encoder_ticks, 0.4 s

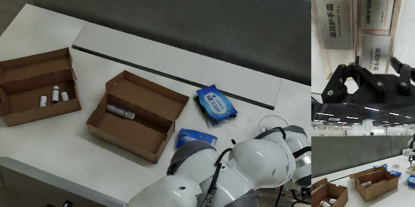R joints -37 56 -10 -81 12 136 27, 513 -506 37, 0 0 -100, 98 20 0, 74. Camera -11 -160 1253, 47 17 -86, 34 -94 0
1632,2687,1936,1127,2187,3599,2351,74

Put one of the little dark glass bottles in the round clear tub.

1645,2606,1945,1041,2167,3606,2302,75
